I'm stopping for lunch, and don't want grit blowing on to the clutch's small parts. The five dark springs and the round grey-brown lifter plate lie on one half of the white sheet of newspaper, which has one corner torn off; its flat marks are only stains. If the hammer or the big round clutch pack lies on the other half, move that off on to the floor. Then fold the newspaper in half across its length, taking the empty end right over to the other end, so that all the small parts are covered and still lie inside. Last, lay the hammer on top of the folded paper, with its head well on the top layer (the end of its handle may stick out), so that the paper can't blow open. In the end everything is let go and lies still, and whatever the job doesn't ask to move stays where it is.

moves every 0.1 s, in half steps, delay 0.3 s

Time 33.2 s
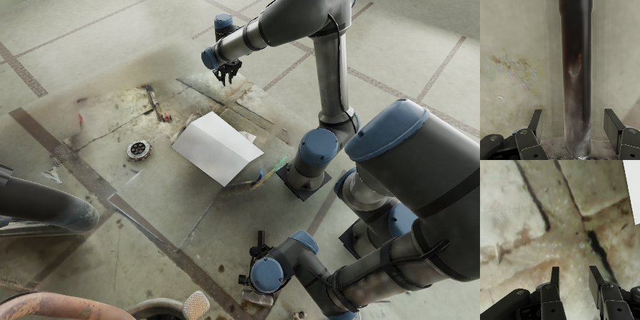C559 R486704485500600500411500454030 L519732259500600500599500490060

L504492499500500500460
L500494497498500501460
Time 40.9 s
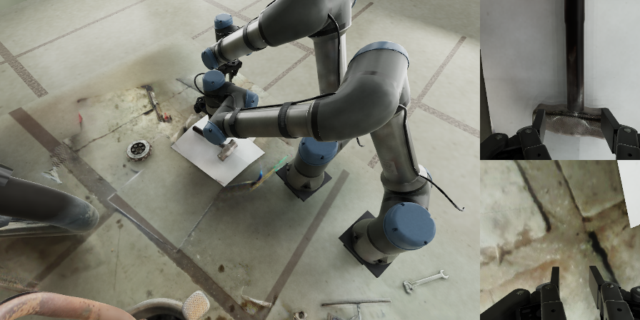C559 R486704484500600500411500454030 L480705399499600500562501579055

hold
hold
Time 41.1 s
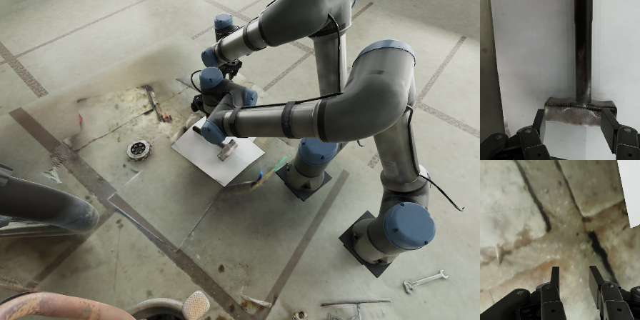C559 R486704484500600500411500454030 L478701396499600500562501579055

hold
hold
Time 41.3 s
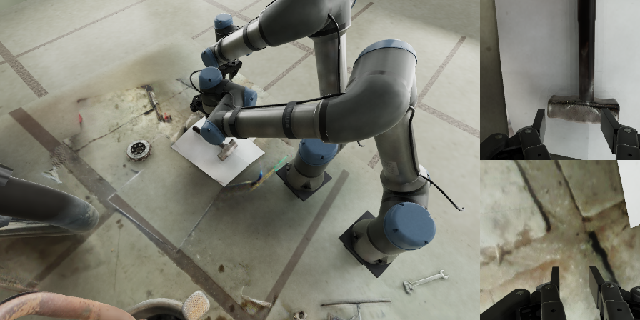C559 R486704484500600500411500454030 L478700396499600500562501579055

hold
hold
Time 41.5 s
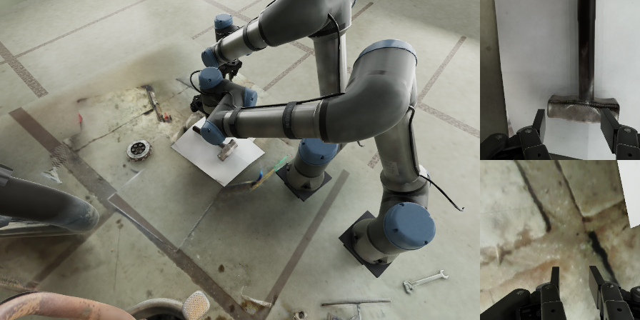C559 R486704484500600500411500454030 L478700396499600500562501579055

hold
hold
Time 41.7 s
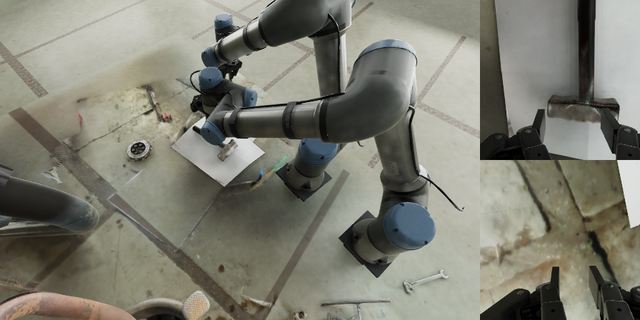C559 R486704484500600500411500454030 L478700396499600500562501579055

hold
hold
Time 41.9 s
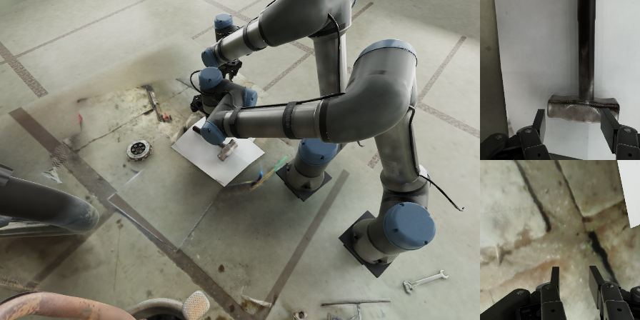C559 R486704484500600500411500454030 L478700396499600500562501579055

hold
hold
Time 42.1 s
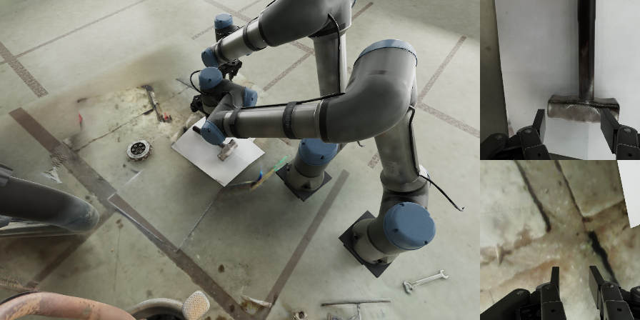C559 R486704484500600500411500454030 L478700396499600500562501579055

hold
hold
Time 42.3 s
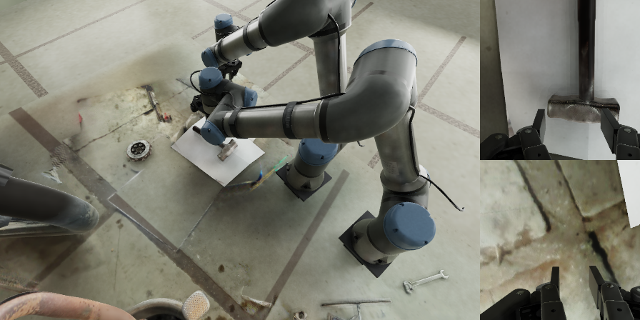C559 R486704484500600500411500454030 L478700396499600500562501579055

done
